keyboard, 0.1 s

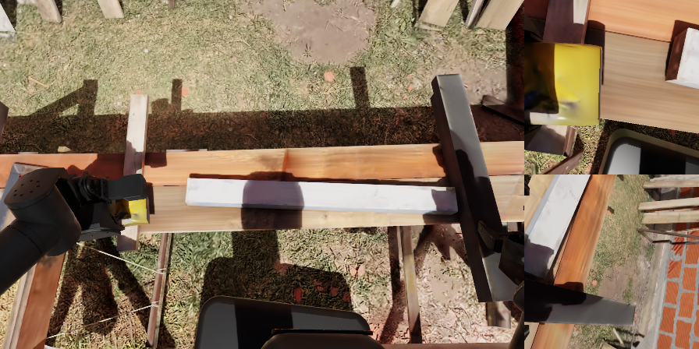R 489 821 208, -32 59 74, 92 1 39, 105. L -346 950 236, 12 99 5, 16 3 -99, 73. Camera 1014, 0 94 33, 100 0 0

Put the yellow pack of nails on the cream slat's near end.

L> f10 s1 x41
